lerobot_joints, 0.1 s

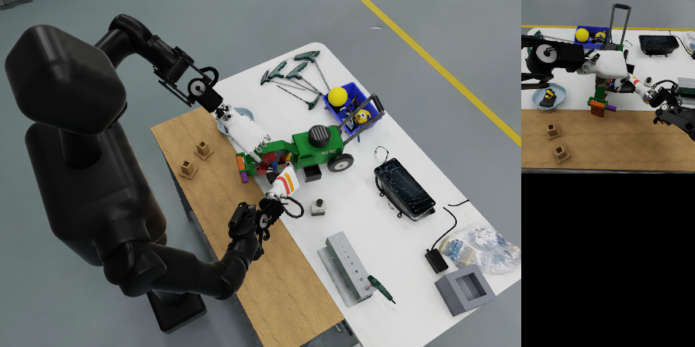R joints 36 -1 30 53 -71 -17 2, 474 24 119, 11 98 -17, 99 -12 -3, 22, tips -40 129 184, -44 174 203, -47 126 145, -65 132 133, -87 137 128. L joints -81 32 7 -94 119 0 -5, 395 18 235, 5 -19 -98, 22 -96 19, 36, tips 36 103 196, 38 174 208, 41 119 149, 61 124 139, 84 127 136. Camera 92 -569 1270, 24 44 -86, 87 -49 0
{"right_j1.pos": 35.8, "right_j2.pos": -0.6, "right_j3.pos": 29.9, "right_j4.pos": 53.4, "right_j5.pos": -70.7, "right_j6.pos": -17.4, "right_j7.pos": 1.9, "right_grip.pos": 23, "right_thumb_x.pos": -40.3, "right_thumb_y.pos": 128.9, "right_thumb_z.pos": 184.0, "right_index_x.pos": -43.8, "right_index_y.pos": 174.1, "right_index_z.pos": 202.6, "right_middle_x.pos": -46.5, "right_middle_y.pos": 125.7, "right_middle_z.pos": 144.9, "right_ring_x.pos": -65.0, "right_ring_y.pos": 131.6, "right_ring_z.pos": 132.8, "right_little_x.pos": -87.4, "right_little_y.pos": 136.8, "right_little_z.pos": 128.4, "left_j1.pos": -80.6, "left_j2.pos": 32.0, "left_j3.pos": 6.7, "left_j4.pos": -93.5, "left_j5.pos": 119.3, "left_j6.pos": -0.3, "left_j7.pos": -4.5, "left_grip.pos": 36, "left_thumb_x.pos": 35.7, "left_thumb_y.pos": 103.0, "left_thumb_z.pos": 196.5, "left_index_x.pos": 38.3, "left_index_y.pos": 173.7, "left_index_z.pos": 208.2, "left_middle_x.pos": 41.2, "left_middle_y.pos": 119.0, "left_middle_z.pos": 149.1, "left_ring_x.pos": 61.3, "left_ring_y.pos": 123.9, "left_ring_z.pos": 139.3, "left_little_x.pos": 84.2, "left_little_y.pos": 126.7, "left_little_z.pos": 136.2}

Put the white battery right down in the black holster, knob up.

{"right_j1.pos": 35.5, "right_j2.pos": -2.7, "right_j3.pos": 30.0, "right_j4.pos": 56.3, "right_j5.pos": -70.5, "right_j6.pos": -17.3, "right_j7.pos": 0.8, "right_grip.pos": 30, "right_thumb_x.pos": -40.3, "right_thumb_y.pos": 129.3, "right_thumb_z.pos": 183.8, "right_index_x.pos": -43.9, "right_index_y.pos": 173.4, "right_index_z.pos": 202.5, "right_middle_x.pos": -46.5, "right_middle_y.pos": 125.7, "right_middle_z.pos": 145.0, "right_ring_x.pos": -65.0, "right_ring_y.pos": 131.6, "right_ring_z.pos": 132.8, "right_little_x.pos": -87.4, "right_little_y.pos": 136.8, "right_little_z.pos": 128.4, "left_j1.pos": -80.6, "left_j2.pos": 32.0, "left_j3.pos": 6.7, "left_j4.pos": -93.5, "left_j5.pos": 119.3, "left_j6.pos": -0.3, "left_j7.pos": -4.5, "left_grip.pos": 41, "left_thumb_x.pos": 35.8, "left_thumb_y.pos": 103.9, "left_thumb_z.pos": 196.5, "left_index_x.pos": 38.4, "left_index_y.pos": 173.0, "left_index_z.pos": 208.2, "left_middle_x.pos": 41.2, "left_middle_y.pos": 119.0, "left_middle_z.pos": 149.1, "left_ring_x.pos": 61.3, "left_ring_y.pos": 123.9, "left_ring_z.pos": 139.2, "left_little_x.pos": 84.2, "left_little_y.pos": 126.7, "left_little_z.pos": 136.2}
